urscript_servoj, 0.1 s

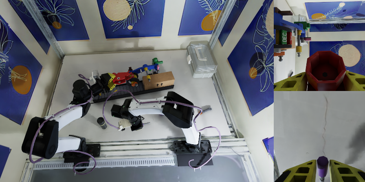R joints 70 112 77 -62 7 -33, 133 -13 37, 5 -18 -98, 98 22 1, 14. L joints -15 72 27 45 40 -90, 319 106 250, 57 -82 0, 1 0 100, 40. Camera -196 -23 941, 53 1 -85, -3 -100 -3
servoj([1.2175, 1.9634, 1.3416, -1.0853, 0.1209, -0.5721]) # right
rq_move(216) # right
servoj([-0.2573, 1.2618, 0.4766, 0.7845, 0.7035, -1.5656]) # left
rq_move(145) # left

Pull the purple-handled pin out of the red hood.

servoj([1.2275, 1.9922, 1.3162, -1.0802, 0.1708, -0.5528]) # right
rq_move(230) # right
rq_move(178) # left
